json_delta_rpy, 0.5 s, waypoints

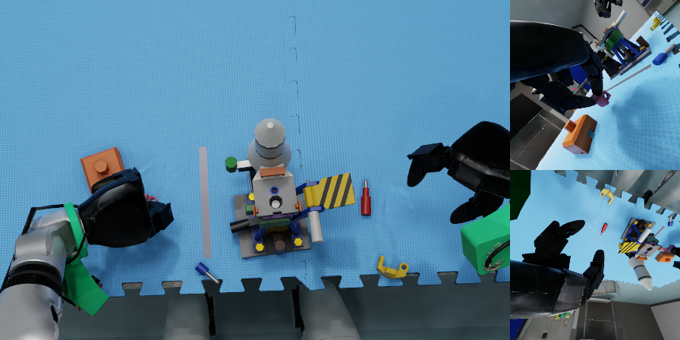R 285 -210 188, -15 34 -93, 67 73 16, 55, tips -5 49 136, -7 113 134, -43 38 56. L 338 176 58, 63 -10 -77, 15 99 -1, 8, tips 12 -80 129, 11 -91 130, -37 -38 67. Camera 79 29 1040, 29 -2 -96, -7 -100 0

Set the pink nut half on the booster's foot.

{"right": {"position": {"x": -0.1, "y": -0.1, "z": -0.3}, "rotation": {"roll": 0.0, "pitch": 0.1, "yaw": 0.0}, "grip": 0.57, "thumb": {"thumb_x": 0.1, "thumb_y": 0.6, "thumb_z": 0.0}, "middle": {"middle_x": 0.0, "middle_y": 0.0, "middle_z": -0.1}}, "left": {"position": {"x": 3.0, "y": -3.7, "z": 4.1}, "rotation": {"roll": -1.0, "pitch": -0.3, "yaw": 0.0}, "grip": 0.00, "index": {"index_x": 0.0, "index_y": -0.1, "index_z": 0.0}, "middle": {"middle_x": 0.0, "middle_y": 0.0, "middle_z": -0.1}}}
